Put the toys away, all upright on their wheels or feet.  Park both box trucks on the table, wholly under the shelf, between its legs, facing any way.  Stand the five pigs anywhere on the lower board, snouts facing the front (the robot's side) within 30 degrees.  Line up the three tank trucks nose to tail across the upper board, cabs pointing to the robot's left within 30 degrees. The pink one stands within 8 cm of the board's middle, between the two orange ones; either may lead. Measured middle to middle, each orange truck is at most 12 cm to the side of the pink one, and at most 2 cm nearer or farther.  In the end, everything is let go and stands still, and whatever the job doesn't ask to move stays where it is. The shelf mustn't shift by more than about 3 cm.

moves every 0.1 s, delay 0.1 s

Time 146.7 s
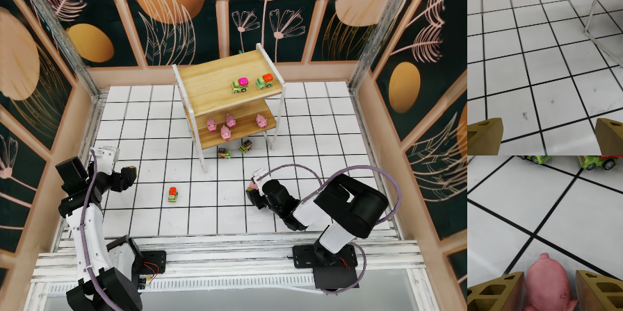C559 R518736358457557570585500553037 L412699361522558578597498474067

R499500499500499500488
R499500500500500500488
R499500500500500500488
R500500500500500500488
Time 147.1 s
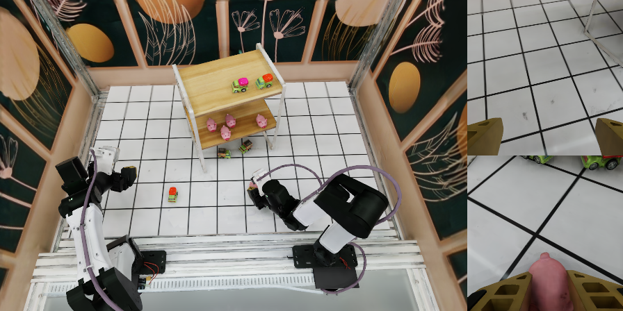C559 R518736357456557570585500553022 L412699361522558578597498474067

R500500500500500500494
R500500500500500500494
R500500500500500500494
R500500500500500500504
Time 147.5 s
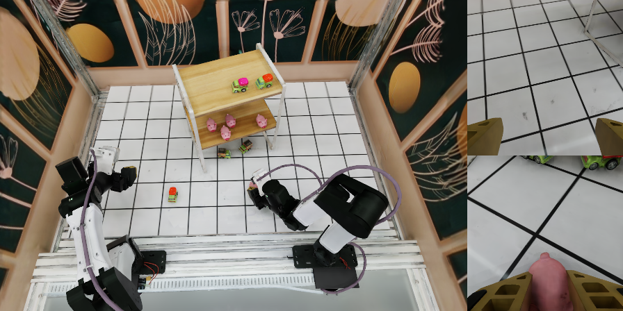C559 R518736357456557570585500553022 L412699361522558578597498475067

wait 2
R500492500
R499484500
R500468499500502500500
R500456499501503501500
R498446508502509501500
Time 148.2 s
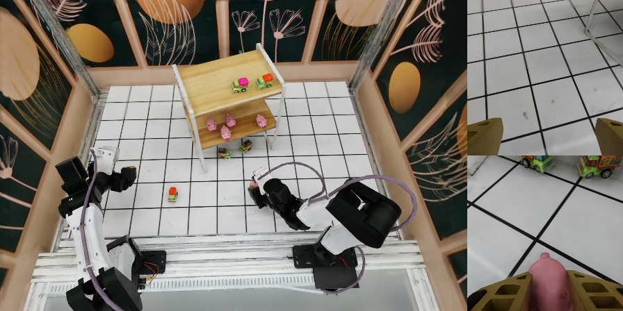C559 R518733357456556570585500553022 L412699361522558578597498475067

R498445515502515500500
R498448524501521499500
R500447531502525500500
R501446534503527501500
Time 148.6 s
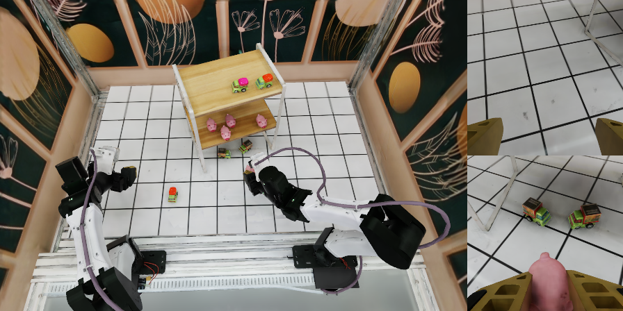C559 R513710363460548578589501545022 L412699361522558578597498475067

R501448536504528501500
R502461535503525499500
R504470534503522499500
R507484525501516498500
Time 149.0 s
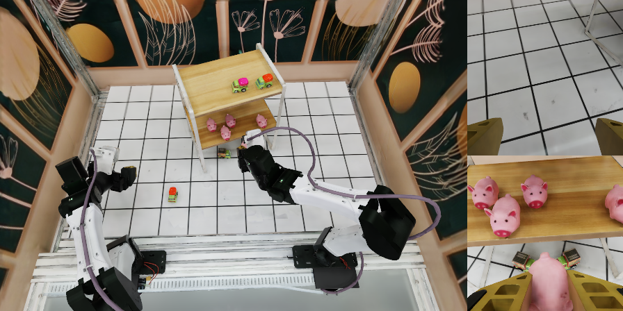C559 R510693375476542587597502525022 L412699361522558579597498475067

R509492518500512498500
R509496513500510499500
R509495513501509500500
R507494513501508500500
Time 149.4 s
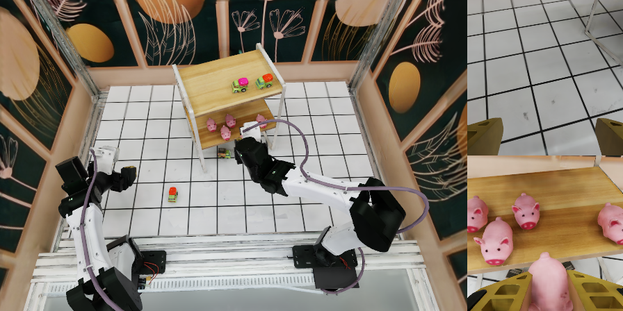C559 R509691380483542589598500519022 L412699361522558579597498475067

R506493510501507501500
R505491508501506501500
R506492506501506501500
R506493506501505501500
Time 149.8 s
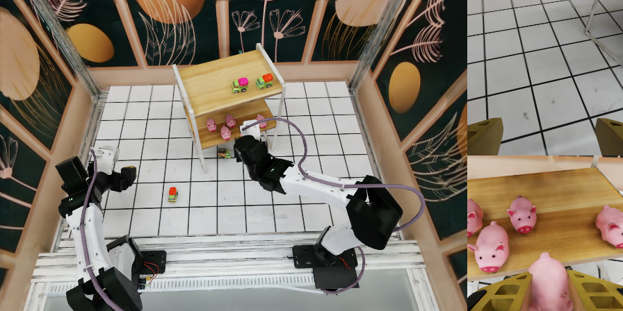C559 R509691381485542589599500517022 L412699361522558579597498475067

R506494505501505501500
R506494505501505501500
R505495504501505500500
R504497503500504500500
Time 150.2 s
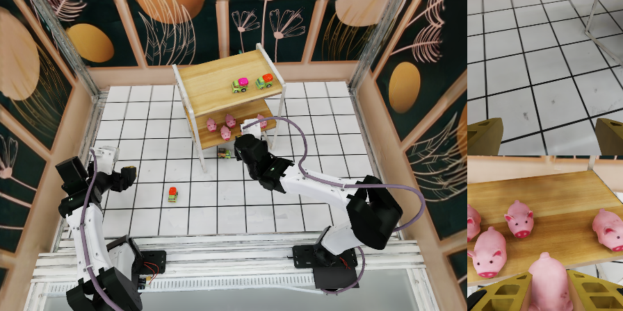C559 R510690382486541590599501515022 L412699361522558579597498475067

R503500501
R502502500
R501502500
hold
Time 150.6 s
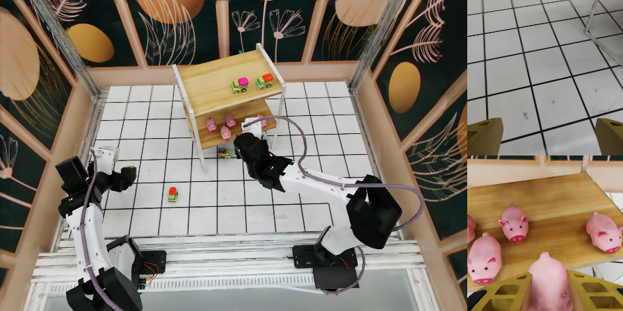C559 R511690383489541590599501512022 L412699361522558579597498475067

hold
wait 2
R499503511502500500500
R498505522504501500500
R497508533505501501500
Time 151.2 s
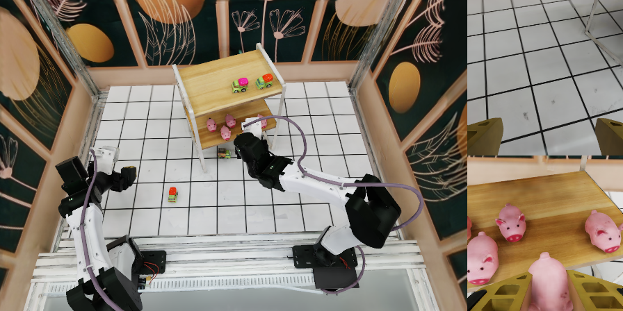C559 R511690383490542590599500511022 L412699361522558579597498475067

R493504537507500502500
R490499532507498503500
R487496525506496503500
R489498515504495502500
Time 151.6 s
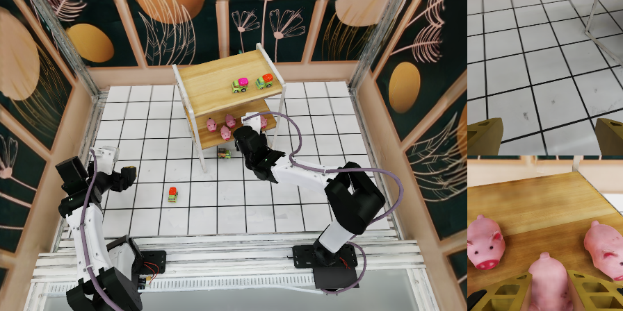C559 R513695394496540592600499505022 L412699361522558579597498475067

R490499507502494501500
R491498502502494501500
R491498501502495501500
R491498501502495501500
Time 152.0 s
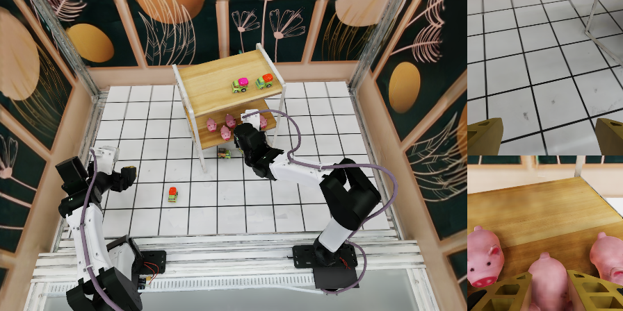C559 R512696397495538592600500505022 L412699361522558579597498475067

R492499500501495500500
R493500500501496500526
R496500499500497500526
R498501499500498500516
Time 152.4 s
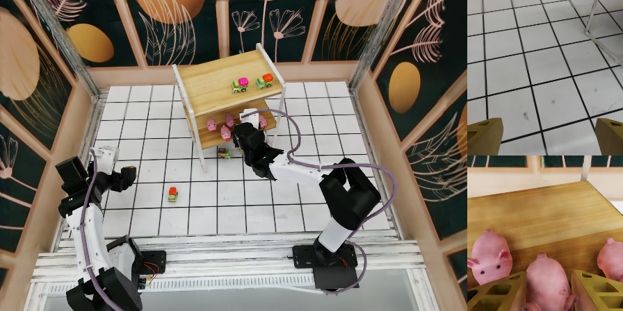C559 R510695397492537593600501509038 L412699361522558579597498475067

hold
R501502499
R501502499
R502503499
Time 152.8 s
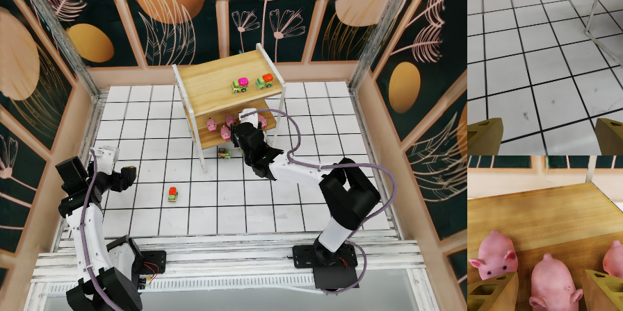C559 R510694397490537593599501510046 L412699361522558579597498475067

R502503499
R504501491
R506500484
R506494476500498500500
R506482472501495501500
R504480472501489500500
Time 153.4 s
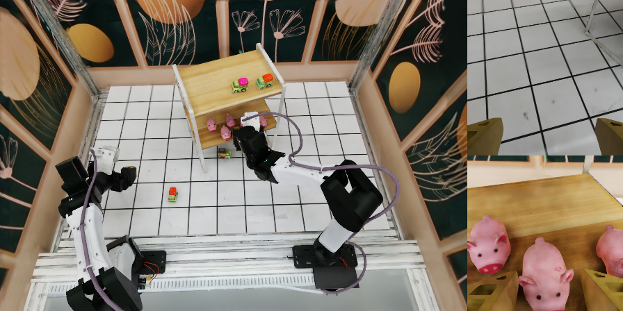C559 R512697394490538592599500511046 L412699361522558579597498475067

R500480475500484500500
R497485478499479499500
R495490479499476498500
R494494479498475498515
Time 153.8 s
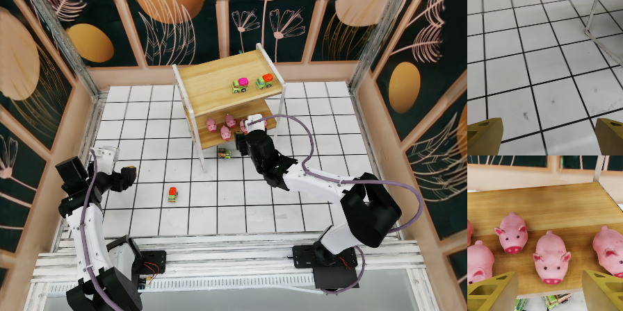C559 R512691388476536590597501525046 L412699361522558579597498475067

R489496476499474498515
R479500470499472498508
R472505465499470498500
R467509463499473499500
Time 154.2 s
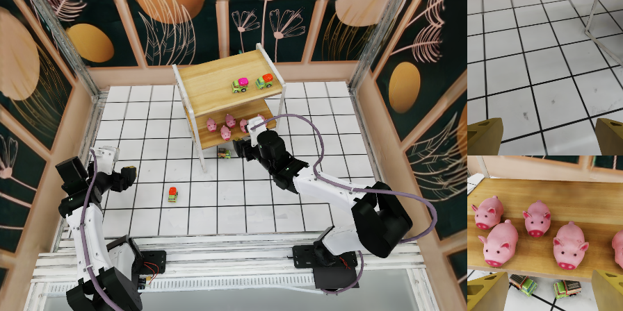C559 R509692382457538582589500546060 L412699361522558579597498475067

R463509463500475500500
R460507464502477502500
R457505465503478503500
R458509469502479502500
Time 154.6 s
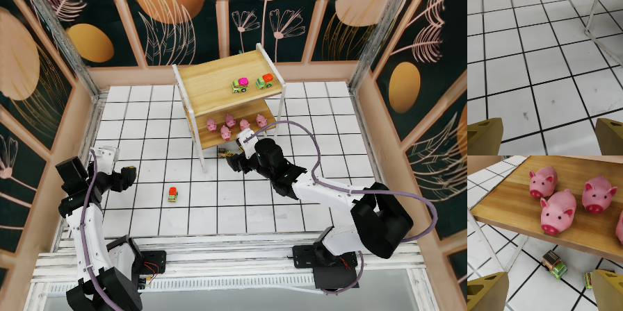C559 R500697373441541569576500565060 L412699361522558579597498475067

R458513470501480501500
R470507479501485501500
R469507479502485502500
R466507479502484502500
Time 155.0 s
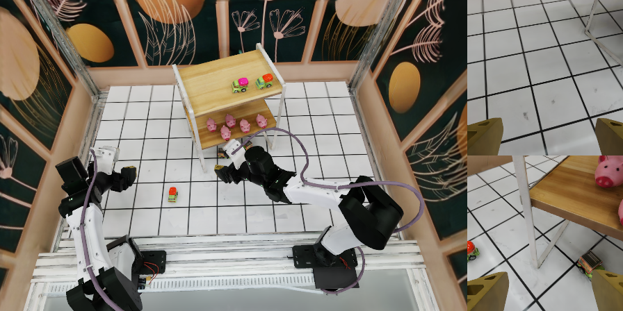C559 R491702366431543559565500576061 L412699361522558579597498475067

R460511475501481502500
R456513474501479502500
R454507477502479503500
R452501480503480505500
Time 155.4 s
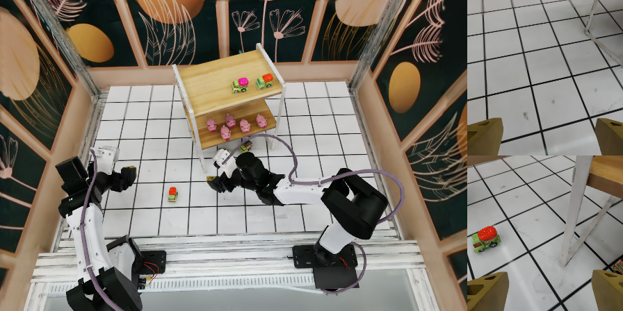C559 R481712360424546546551500586061 L412699361522558579597498475067

R449496482504479506500
R448496483504478506500
R450497484503479506500
R451501483502479505500
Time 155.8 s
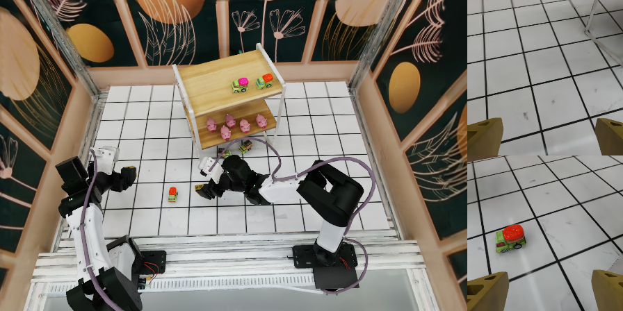C559 R469717356417546531535500594061 L412699361522558579597498475067

R453502483502479505500
R456502484502480504500
R468497486502484504500
R473497487502486504500
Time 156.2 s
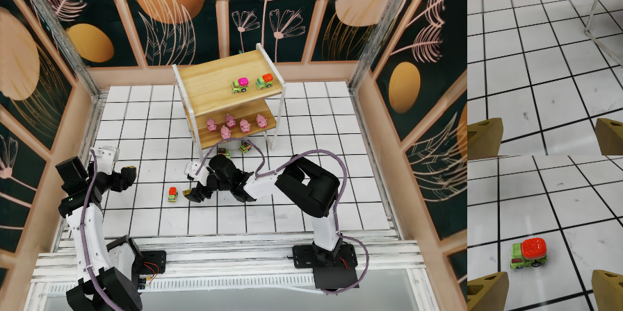C559 R459722354413545519521501598061 L412699361522558579597498475067

R476498487501487503500
R476501488501488502500
R478502488501489502500
R481501488500490502500
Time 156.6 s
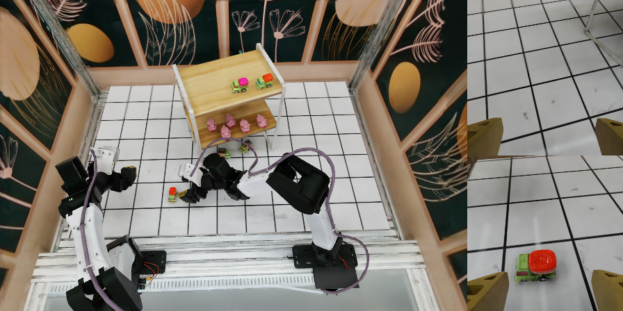C559 R453724353411544510511500599061 L412699361522558579597498475067

R484502489500491501500
R486502490500491501500
R487502490500492501500
R487504491500492501500
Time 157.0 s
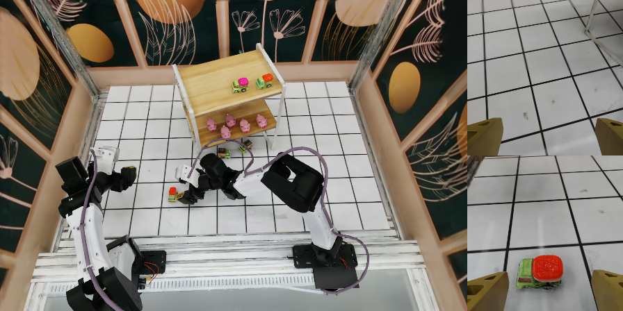C559 R450725352410543506506499600061 L412699361522558579597498475067

R489503491499493501500
R490500492499494501500
R491496493499495501500
R491494494500496502500
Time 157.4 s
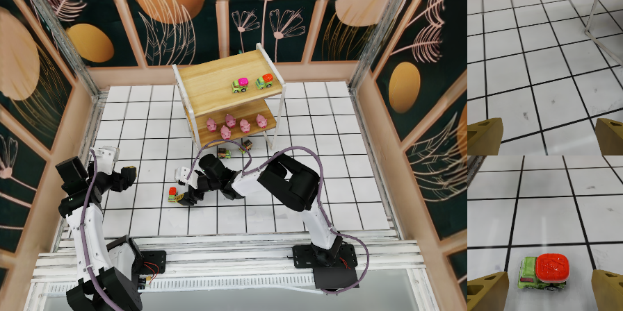C559 R449728351410544502502500600061 L412699361522558579597498475067

R492495494500496501500
R493496494499496501500
R493497494499497501500
R496501494
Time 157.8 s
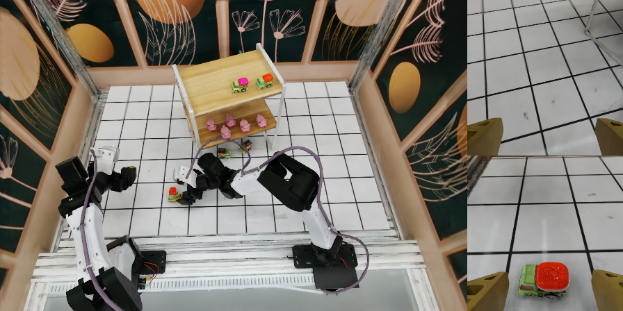C559 R448726351409542501501499600061 L412699361522558579597498475067

R499504494
R500504497
R501502500
R501501501
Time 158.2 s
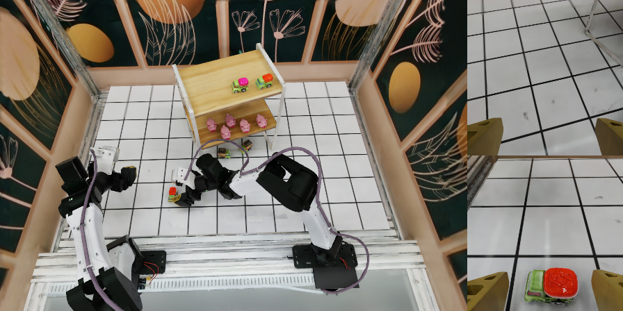C559 R447726349409542499499499600061 L412699361522558579597498475067

hold
hold
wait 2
R494508501500502500500
R488515501500504500500
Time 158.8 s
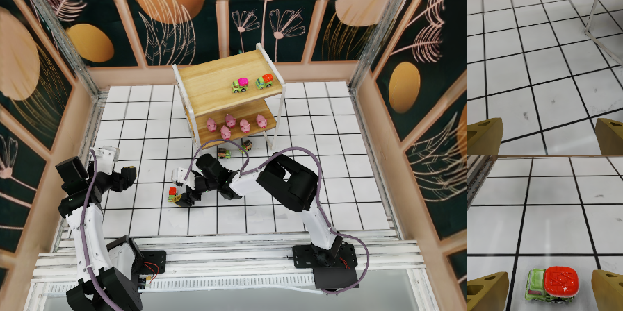C559 R447727349409542499499500600061 L412699361522558579597498475067

R485521501500504500500
R484519502501504502500
R488511505502504503500
R491505508503504504500
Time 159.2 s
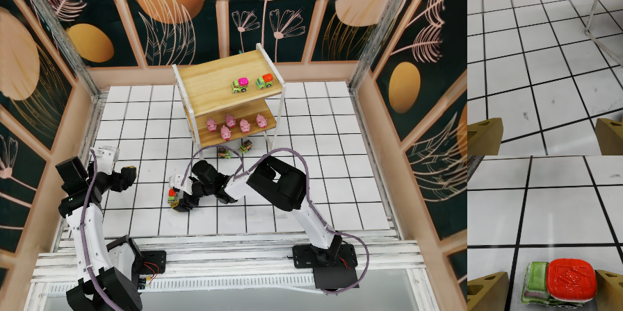C559 R444736347411546498498502600061 L412699361522558579597498475067

R493497508503504505500
R494495507502504504500
R496495506502504503500
R496495506502503503500
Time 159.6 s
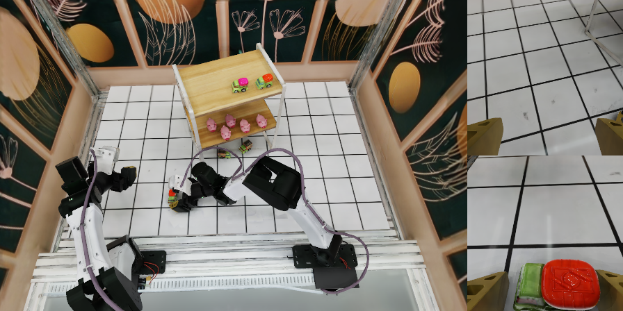C559 R443737348410544499499502600061 L412699361522558579597498475067

R496495505502503503494
R496495505502503503494
R497495505501503502488
R498496503501502502488
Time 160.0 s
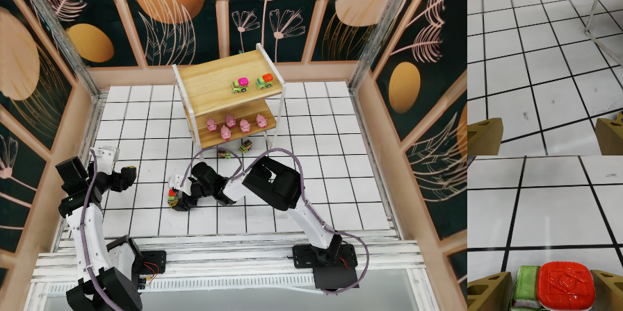C559 R443737349410543500501501600054 L412699361522558579597498475067

R498497502501501501488
R499498501501500501488
R499499500500500500494
R500500500500500500494
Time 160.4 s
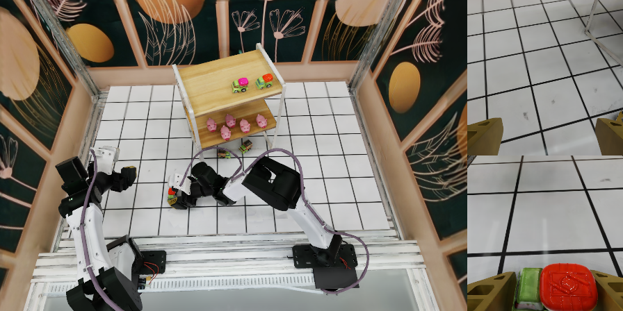C559 R442736350409542502502500600049 L412699361522558579597498475067

R500500499500500500494
R500500499500500500504
R500492499
R501483500
R502471501500505500500
R503458501499511500500
R507444503500517501500
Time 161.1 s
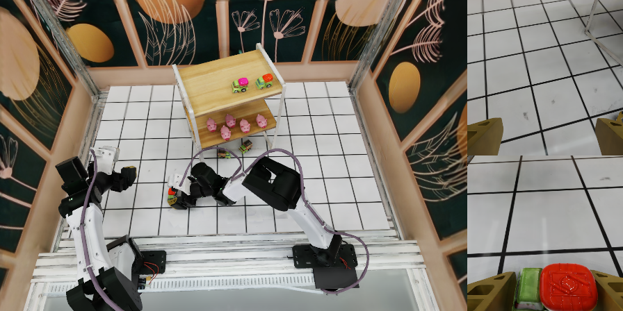C559 R442736350410543504505500600049 L412699361522558579597498475067

R513437504500522501500
R527438509499526500500
R538443515498529498500
R548444519497531497500
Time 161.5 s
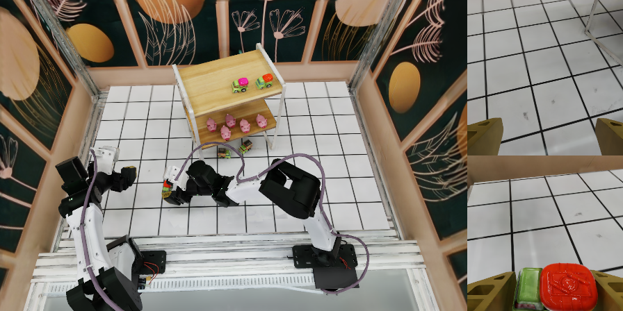C559 R443716350410539521522499598049 L412699361522558579597498475067

R552442521497532496500
R555442520497532496500
R557445519497532496500
R558448519497533495500
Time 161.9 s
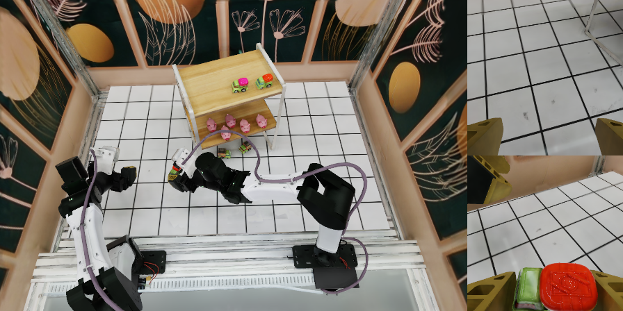C559 R454695356419537545549500587049 L412699361522558579597498475067

R558445519497533495500
R557438519498533497500
R560434518498532498500
R562435517498533497500
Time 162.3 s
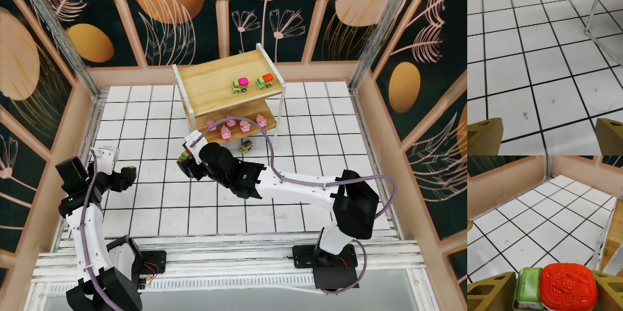C559 R465681360434540564570501572049 L412699361522558579597498475067

R564438516498533496500
R564444516497532495500
R563450516497532495500
R553466519497529494500
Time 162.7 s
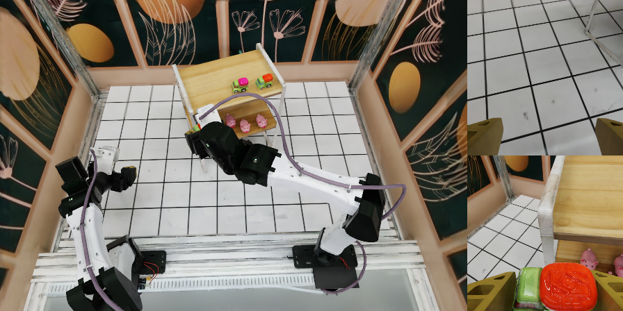C559 R476658366454538580587504549049 L412699361522558579597498475067

R542484523496527493500
R529507521495521490500
R524518518495517489500
R522514513496513491500
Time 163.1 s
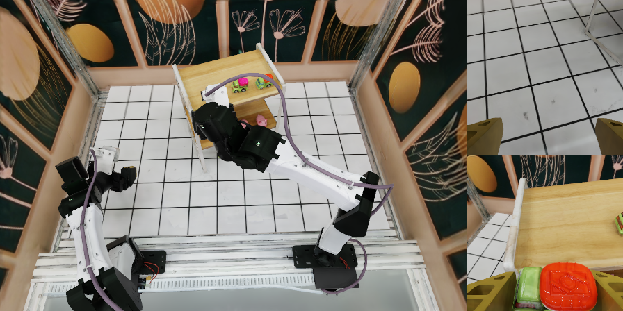C559 R484645372473538589596506527049 L412699361522558579597498475067

R522505510498511494500
R521499508499509496500
R521500506500507496500
R519502505500506495500
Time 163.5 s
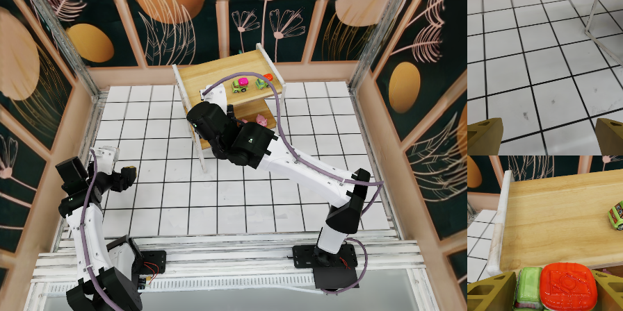C559 R485647374479540589598504521049 L412699361522558579597498475067

R518503505499505495500
R518503505499505495500
R515502504499504496500
R510500501500502497500
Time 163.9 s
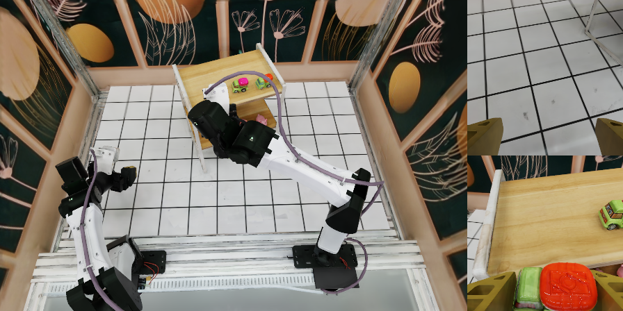C559 R487647375482541589598502518049 L412699361522558579597498475067

R505498499
R503497499
R502497499
R501497499
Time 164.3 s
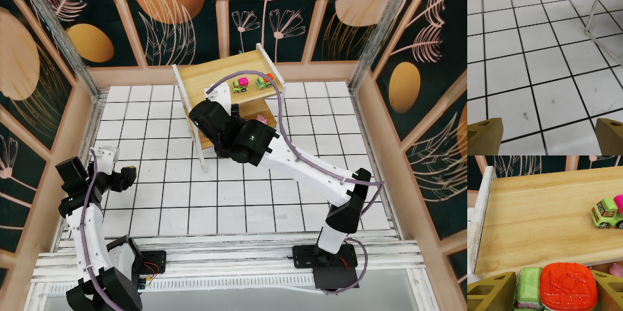C559 R489648375486542590599500516049 L412699361522558579597498475067

R501497499
R501497499
R501497499
R501497499
R501497499
R501497499
R501498499
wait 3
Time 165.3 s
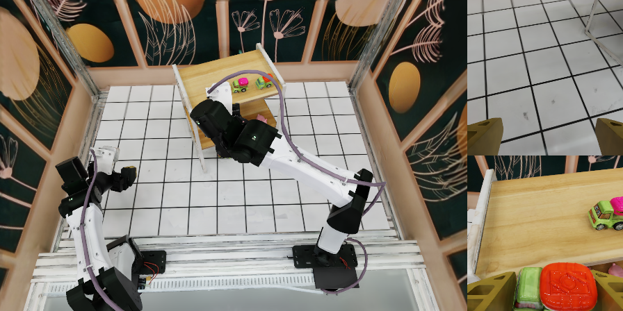C559 R489647375485541590599500516049 L412699361522558579597498475067

R499502500
R499502500
R497503511504499501500
R494505521508498501500
R491505534510497502500
R486499541511496504500
